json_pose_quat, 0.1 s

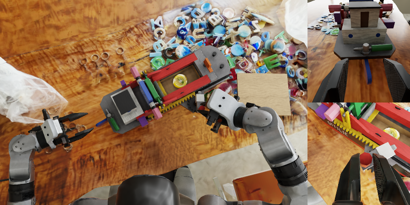R 264 -122 160, 31 66 -68, 91 -42 1, 14. L 226 187 106, 44 -87 -21, -89 -45 -2, 40. Camera 117 -2 846, 23 1 -97, 4 -100 0
{"right": {"position": [0.264, -0.122, 0.160], "rotation": [0.213, -0.772, -0.493, -0.339], "gripper": 0.014}, "left": {"position": [0.226, 0.187, 0.106], "rotation": [0.325, 0.658, -0.413, 0.539], "gripper": 0.040}}

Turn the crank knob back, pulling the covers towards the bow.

{"right": {"position": [0.265, -0.116, 0.160], "gripper": 0.000}, "left": {"rotation": [0.326, 0.657, -0.413, 0.540]}}
